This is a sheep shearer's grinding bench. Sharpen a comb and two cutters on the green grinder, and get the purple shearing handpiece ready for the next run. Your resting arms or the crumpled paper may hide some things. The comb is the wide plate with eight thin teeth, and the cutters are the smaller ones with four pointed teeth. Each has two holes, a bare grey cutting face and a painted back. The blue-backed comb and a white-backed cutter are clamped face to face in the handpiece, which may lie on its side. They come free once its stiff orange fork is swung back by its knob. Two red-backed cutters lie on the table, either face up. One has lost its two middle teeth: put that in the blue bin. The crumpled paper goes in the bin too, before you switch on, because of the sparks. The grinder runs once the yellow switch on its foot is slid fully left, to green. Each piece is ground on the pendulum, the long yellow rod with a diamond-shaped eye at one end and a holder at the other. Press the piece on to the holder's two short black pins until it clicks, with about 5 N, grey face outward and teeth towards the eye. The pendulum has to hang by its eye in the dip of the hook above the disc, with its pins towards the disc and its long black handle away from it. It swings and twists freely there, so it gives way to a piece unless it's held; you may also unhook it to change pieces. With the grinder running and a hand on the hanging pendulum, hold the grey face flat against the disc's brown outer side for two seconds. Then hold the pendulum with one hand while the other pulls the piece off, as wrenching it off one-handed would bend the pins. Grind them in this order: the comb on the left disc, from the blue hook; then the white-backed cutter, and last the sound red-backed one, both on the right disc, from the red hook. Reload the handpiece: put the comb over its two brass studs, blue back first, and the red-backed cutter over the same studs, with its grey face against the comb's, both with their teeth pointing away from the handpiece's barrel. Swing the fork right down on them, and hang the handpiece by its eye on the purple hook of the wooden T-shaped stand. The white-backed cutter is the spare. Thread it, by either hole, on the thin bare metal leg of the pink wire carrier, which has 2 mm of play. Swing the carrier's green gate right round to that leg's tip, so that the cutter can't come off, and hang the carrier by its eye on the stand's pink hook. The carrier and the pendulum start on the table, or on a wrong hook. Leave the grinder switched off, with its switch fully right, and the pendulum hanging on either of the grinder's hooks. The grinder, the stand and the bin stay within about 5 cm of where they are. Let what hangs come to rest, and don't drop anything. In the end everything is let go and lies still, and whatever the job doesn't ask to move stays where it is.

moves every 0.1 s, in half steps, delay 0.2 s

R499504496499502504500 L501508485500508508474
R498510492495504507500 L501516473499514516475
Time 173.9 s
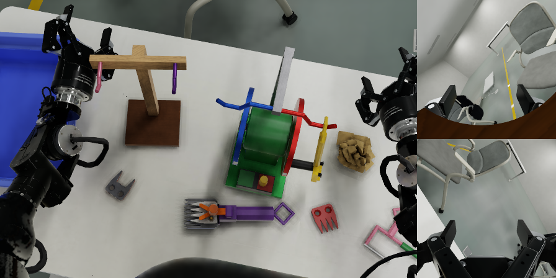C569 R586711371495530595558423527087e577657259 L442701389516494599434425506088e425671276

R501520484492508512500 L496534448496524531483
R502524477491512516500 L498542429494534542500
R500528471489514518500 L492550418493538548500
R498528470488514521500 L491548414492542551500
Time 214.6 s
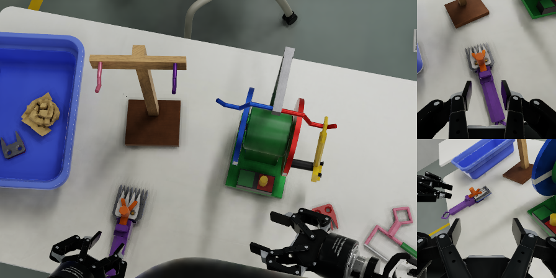C569 R521723290415537538552538577075e605656228 L452735286526571565408497540047e391650244

L511556485493482495500
L507544507498494498500
L505528513e531522469
L504512507e524512467
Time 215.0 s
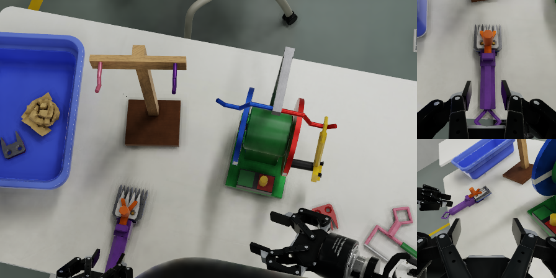C569 R521723290415537538552538577075e605656228 L452744281513575564402502518047e399658224

L500508490
L500504492
hold
hold
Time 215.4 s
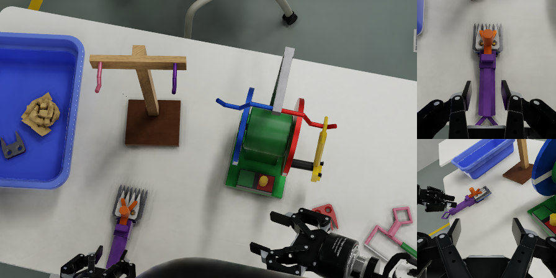C569 R521723290415537538552538577075e605656228 L452746283513575565402503517047e402661221

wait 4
L503512504
L504526507
L506528511e527520484
L507526513e529518480
L503526504
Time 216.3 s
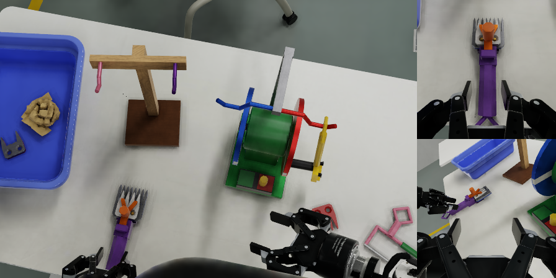C569 R521723290415537538552538577075e605656228 L453749283513575565402502518047e404663221

L503522504
L504512507
L504508507e516508487
L503504505e513504485
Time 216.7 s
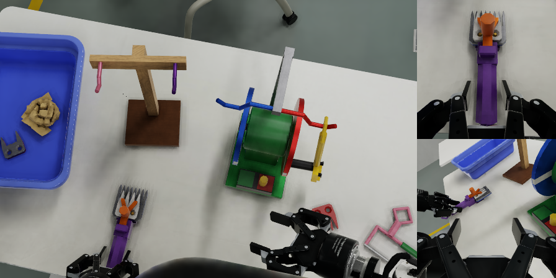C569 R521723290415537538552538577075e605656228 L453754284513576564401502517047e408665219

L502504498
hold
hold
L500500500500502498460
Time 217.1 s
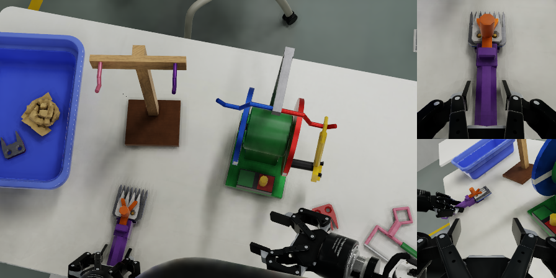C569 R521723290415537538552538577075e605656228 L453755285513575565401502517047e410666217

L500500500500502498460
L496500501500500500466
L498500500500500500472
L498500500500500500472
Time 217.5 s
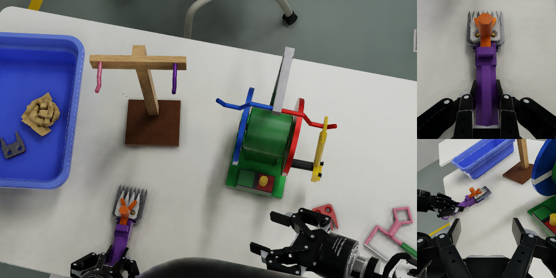C569 R521723290415537538552538577075e605656228 L454755284514575564402503518029e410666218

L498500500500500500472
L500500500
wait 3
R504502499502498498460 L500480500
R508506498501496496460 L500460500
R514508497502494491468 L505440503502504500490
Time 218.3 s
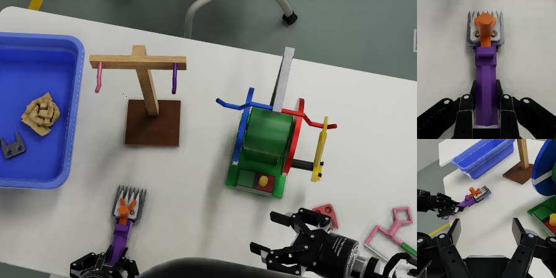C569 R521723290416538538552538577070e605656228 L453755284514576564402503518029e409666217

R518510496504492489487 L505432503502506498490e485468475
R522510496504492489500 L516446507500516498490e485474485
R523512493504490491500 L526466505498524498490
R527516493504490489500 L547484509500536498490
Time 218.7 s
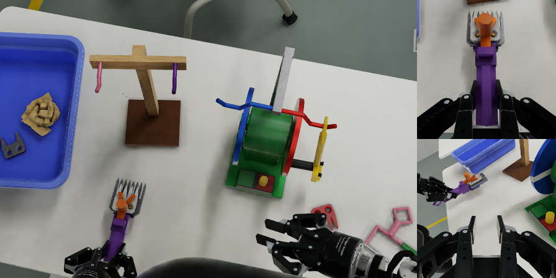C569 R524724289416541535550534580033e606655229 L454744285517575563402503522029e406661216

R527516494505490487500 L561494518502544498490
R533516493505486485500e510474520 L586502519502554498490
R539518492507484482500e511472522 L598502523504562497490
R544516497508484480500 L611496523504568497490
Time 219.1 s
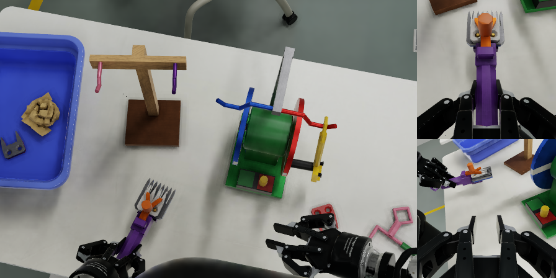C569 R529727287417547530546527585032e607652231 L464742286534577554412506547029e402661223

R544518495508484480500 L609492525504568499490
R544518493506484480500 L611488525506568499490
R544518493506484480500 L613488522506568499490
R546518495506484480500 L618486517504570499490
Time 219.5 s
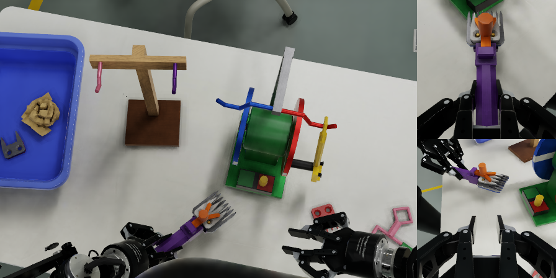C569 R537731286421557523538517591032e609647234 L484744287556577531443507582029e403667243

R547518492506482480500e504474522 L620484517506570501490
R544516493507484482500e505474524 L623486514508562498490
R543514500509484482500 L626490505507556496490
R533510500505488487500 L610496498507542494490e598494580
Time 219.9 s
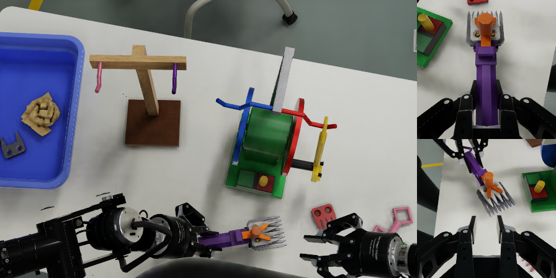C569 R546735284427566516528509596032e610644236 L505744288563578502488507599029e415670267

R526508499502492491500 L591500498507528493490e583492557
R518508498503494493500 L561508500505516495490
R516506499503494493500e499486516 L544510497503510495490
R512504500501496496500e498484519 L523518493501506496490
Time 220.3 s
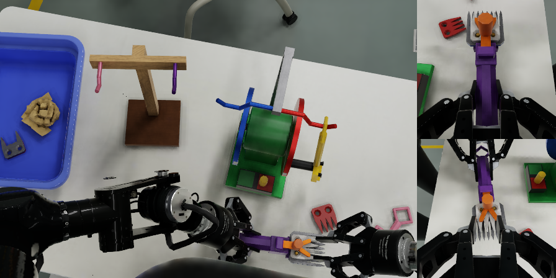C569 R552737283431571513521503598032e610641238 L523745289563577489514503599029e431670281

R509500504 L511522496
R503500504502498498500 L505520497e516496511
R502502500 L507514493e515492513
L508502500
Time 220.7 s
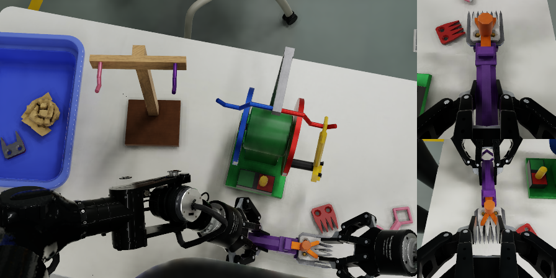C569 R554737283433573512519502598032e610639240 L527749289564576487517502599029e437671281

L508496500
L507496496
L507496494
L505496495
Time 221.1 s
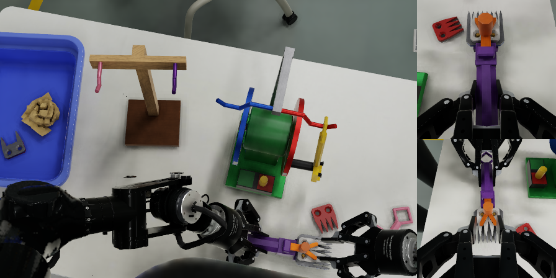C569 R554737283433574511518501598032e610639241 L527751289564576487517502599029e438670283

L505496495
L505496497
L504498497
hold
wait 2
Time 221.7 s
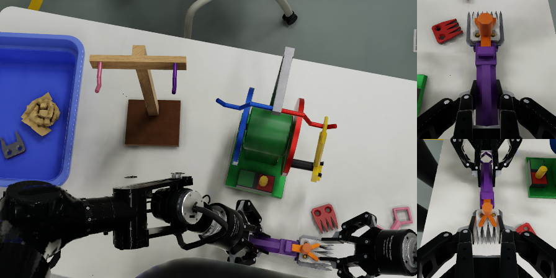C569 R555738283433574511518501598032e610639241 L527751288565575487517502598029e438670283

hold
L500506500
L500512500
L498516500498502500490
L498518498
L496518501
L498516500e512496508
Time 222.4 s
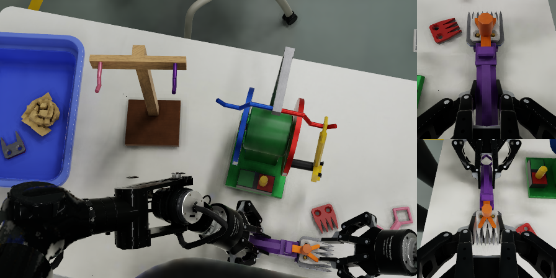C569 R554738283433574511518501598032e610639241 L527752288565575486518503598029e440670283

L498512498e510494510
L499504506
L499502504
hold
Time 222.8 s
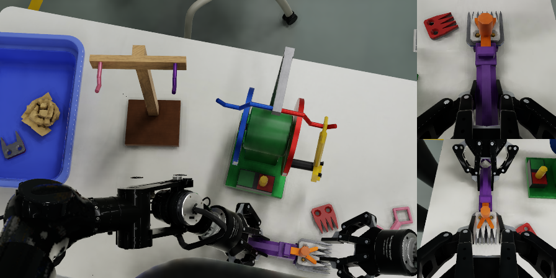C569 R554738283433574511518501598032e610639241 L527755288565575485519503598029e441670283

hold
R488516502
R476532503
R472540502
R472538502
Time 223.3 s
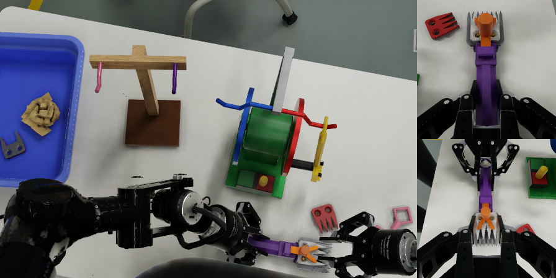C569 R553739284433574512518501598032e609640241 L527755288565575486519503598029e441670284

R476532503
R480528502e478516521
R486520503e482508520
R489512506
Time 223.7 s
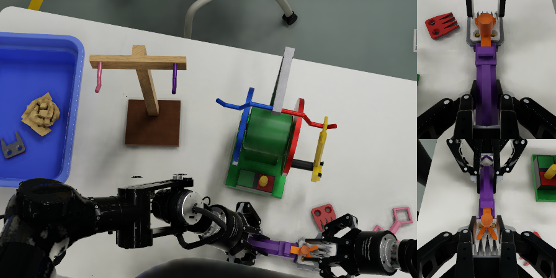C569 R548747284433574511518501598032e605646244 L527755288565575486519503598029e441670284

R495504507
hold
hold
hold
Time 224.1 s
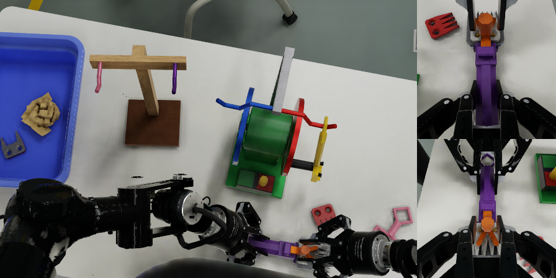C569 R546749284433574511518501598032e602647246 L527755288565575486519503598029e441670284

R500500500500500498468
R500500500500500498468
R500498500500500500480
R500498498500500500482
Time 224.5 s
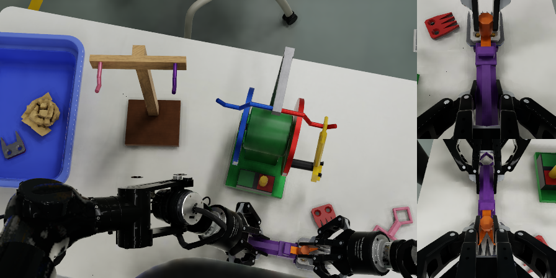C569 R546749284434574511518501598019e602647246 L527755288565575486519503598029e441670284

R500498500500500500482
R500498500500500500482
hold
hold
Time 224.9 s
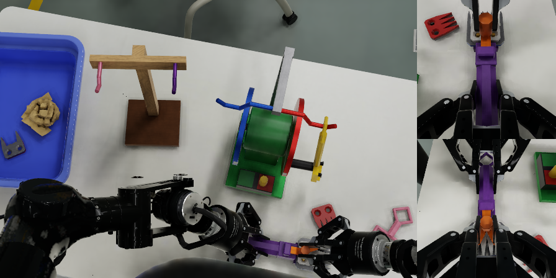C569 R547749284434574511518501598019e603647247 L527755288565575485519503598029e442670284

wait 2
R490492502498498492490
R482484504496498482490
R475478505496498480490
R469476506498498482490
R467478507498498482490
R464480505497498484490
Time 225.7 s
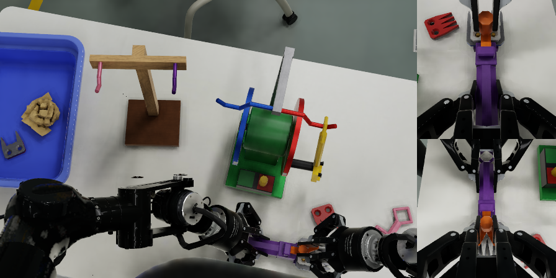C569 R546747284445583509519502598019e603642249 L527755288565575485519503598029e442670284

R462484506497498484490
R462486506499498484490
R460490506499498484490
R458492506497498484490
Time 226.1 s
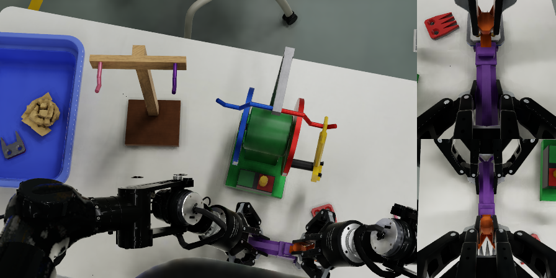C569 R544745285460591506519502598019e601639254 L527755288565575485519503598029e441670284

R458494506497496484490
R460498506499496486490
R468498504500498492490
R472500504499498496490e469492527
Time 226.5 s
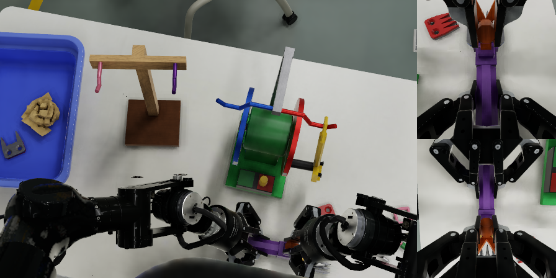C569 R540744286473596504519502598019e595639260 L527755288565575485519503598029e441670284

R474502503499498496490e465488529
R475502505501498494490
R474502503499498494490
R474504503499498496490
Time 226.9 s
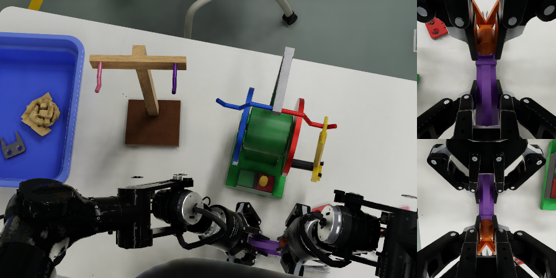C569 R537745286479598503519501598019e589638264 L527755288565575485519503598029e441670284

R480502502e475494517
R484498501e484490511
R488498500
R488498500
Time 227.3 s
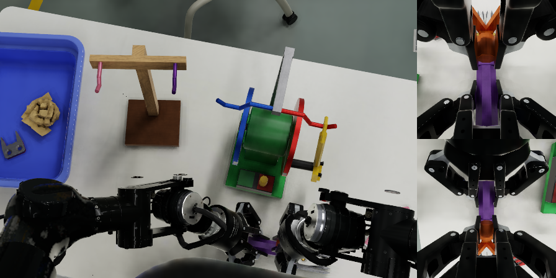C569 R535745287483599502519501598019e585638267 L527755288565575485519503598029e441670284

R488498500
R488498500
R488498500
R488498500
R488498500500500502540 L500500502500502500520
R488498500500500502540 L500500502500502500520
R492498502500500500537 L500500500500500500518
R502500502500500500517 L503496495
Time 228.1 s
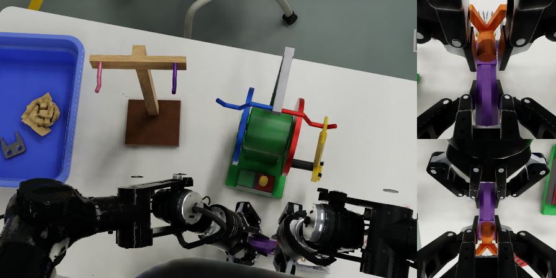C569 R534745286482598502519501598034e585638267 L527755288564575486519503598037e442670284

R503500504500500500505 L502498498
R505502503
R504502501
hold
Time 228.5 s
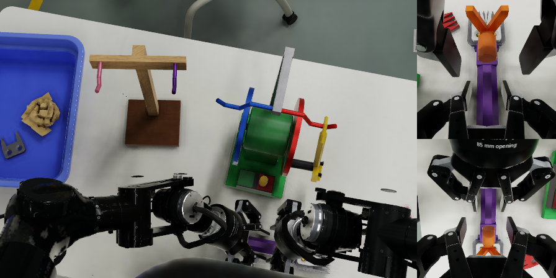C569 R533745286481598502518502598061e584638267 L527755288565575485519503598048e442670284

R510486498 L496488501
R518472498 L492476502
R521448504502504502500 L485458505
R520434506503508505500e529432500 L481446508
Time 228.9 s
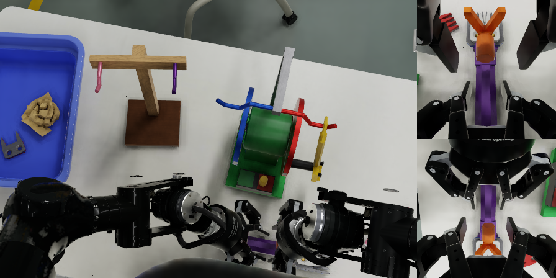C569 R534743286482598502518502598061e586636267 L527754288564575485519503598048e440669284

R519446523507520513500e531444494 L486454511
R518464539511528516500 L492466510
R517486544512538518500 L499484504502500498500
R515498546510546518500 L503496504
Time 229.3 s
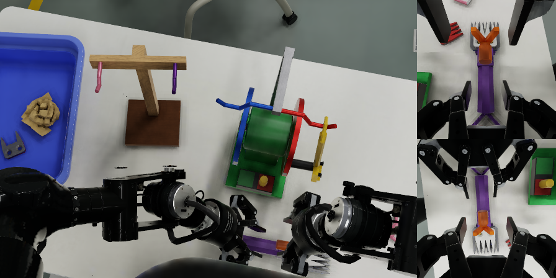C569 R537733289476597507528500596061e592627266 L524745288564575485519503598048e434666286

R524508546509554516500e525524473 Le504490511
R530514549511558516500e521530473 Le504488511
R548522537511558512500 L501498504
R562528526508560511500
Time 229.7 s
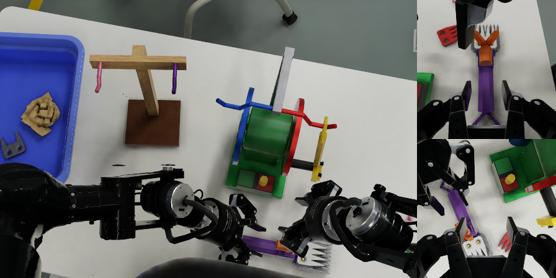C569 R540732299469592525559497581061e598631260 L524744289565574485519503598048e434664288

R573536510504556509500
R575540499502552510500
R567552497501544506500
R557562499501538504500
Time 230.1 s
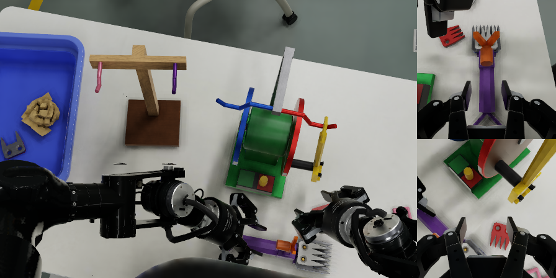C569 R552738304476587542586499551061e602638253 L524744289565574485519502598048e434664288

R527562503501522504500
R507558505500510502500
R495542505
R493530504
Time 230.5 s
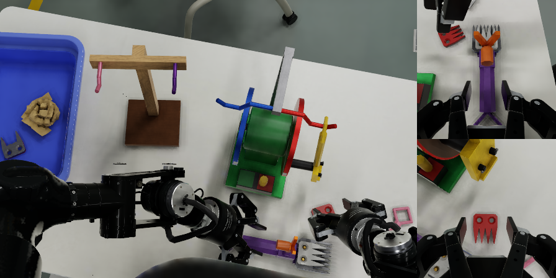C569 R562749305484586548595501531061e602645249 L524744289565574486519502598048e434664288

R492514502
R494506499 Le504494507
Le504494507
hold
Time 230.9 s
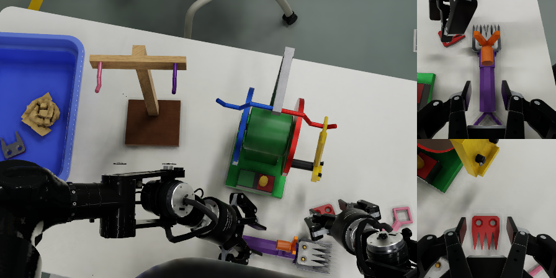C569 R561754306484586548595501530061e599649249 L524744289565574485519503598048e434664288

hold
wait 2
R500512502
R499526506
R499528506
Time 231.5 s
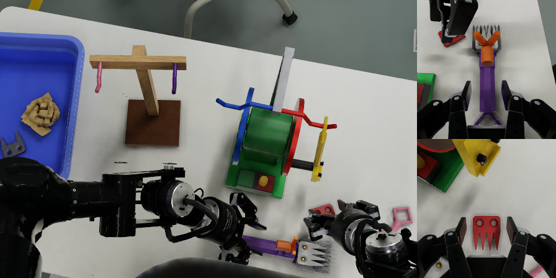C569 R561754306484586548595501530061e598650249 L524744289565574486519502598048e434663289

R495522505500500502500
R497516505
R498512502
R498506500
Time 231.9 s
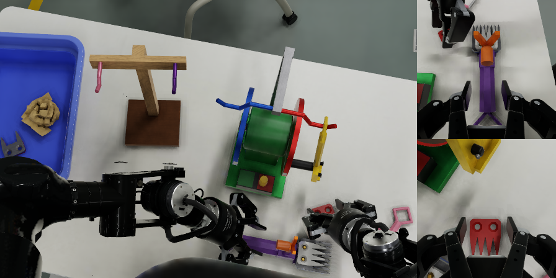C569 R561759307483586548595502530061e595653250 L524744289565574485519502598048e434663289

hold
hold
hold
R500500500500500500460
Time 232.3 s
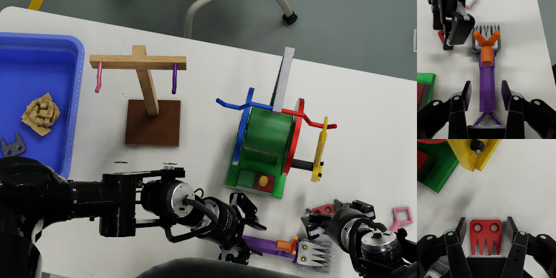C569 R560760307483586548595502530061e594654250 L524744289565574485519502598048e434663289

R500500500500500500460
R500500498500500500460
R499502496500500500460
R499502496500500500460
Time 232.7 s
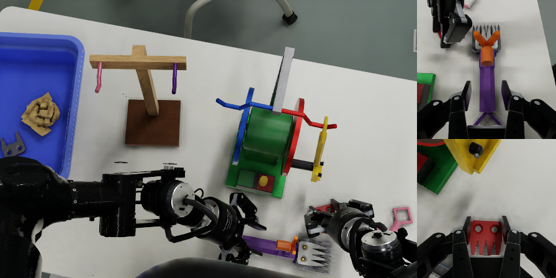C569 R560760308483586549595502530046e594654250 L524744289565574485519502598048e434663289

R499502496498500500460
R499502496
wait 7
R499486496
R499470496
R505446505
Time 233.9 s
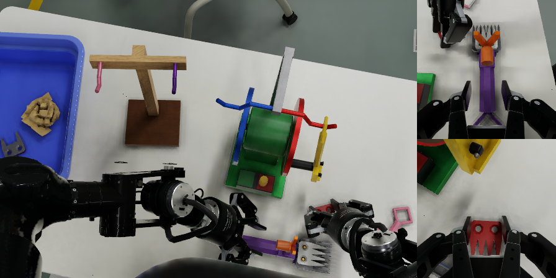C569 R560760307483586548595502530046e595653250 L524744289565574485519502598048e434663289

R510432510502504500490
R525442513504516499490
R540460516504526499490
R544490514502528500490
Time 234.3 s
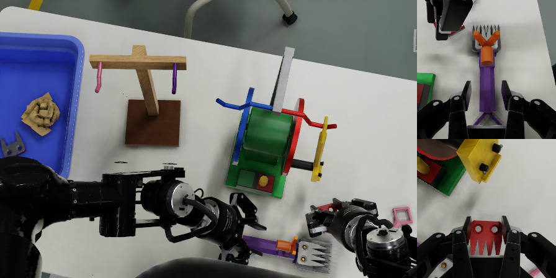C569 R560750307484586548596503528046e599648249 L524744289565574485519502598048e434663289

R541512512502528500490
R527532505502518500490
R507538503500508500490
R498530502
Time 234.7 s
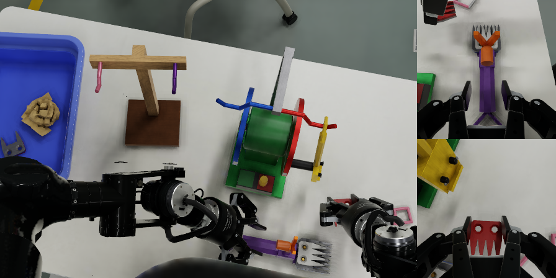C569 R568750309493586551599502510046e601648248 L524744289565574485519502598048e434663289

R496520503
R500510502
hold
hold
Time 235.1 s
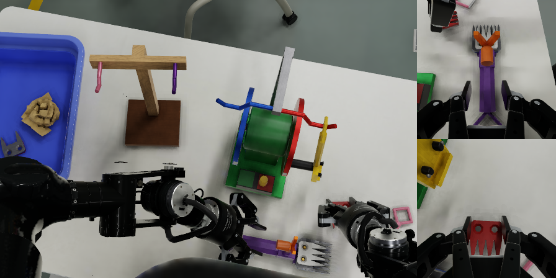C569 R568755309494586551600502508046e598652248 L524744289565574485519502598048e434663289

hold
R501498504
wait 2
R500508502
R500518502
R500520498
R499518496
